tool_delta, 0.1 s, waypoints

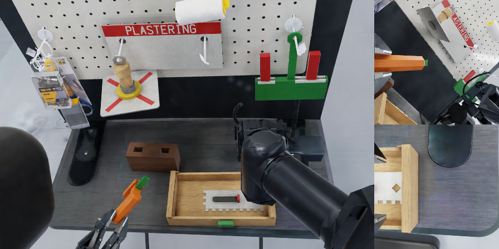R 69 811 467, 0 100 0, -6 0 -100, 67. L -244 745 372, 48 -21 85, 71 66 -25, 24. Camera 883, -9 76 64, 99 12 0

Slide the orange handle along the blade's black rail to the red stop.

R499500523501499499501 L500500500499501501487
